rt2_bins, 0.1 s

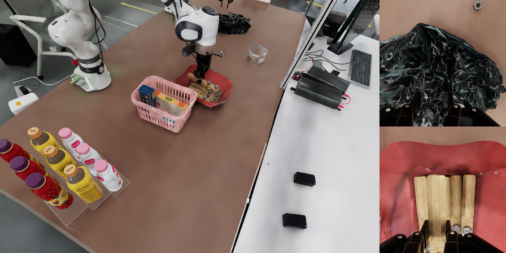R 562 -329 129, 0 0 -100, 12 99 0, 27. L 379 499 160, 0 0 -100, -96 -29 0, 44. Camera 847 -1137 852, -22 55 -80, 89 45 6

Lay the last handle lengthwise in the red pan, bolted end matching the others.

0 128 128 120 128 128 128 254 128 128 128 128 128 128 132
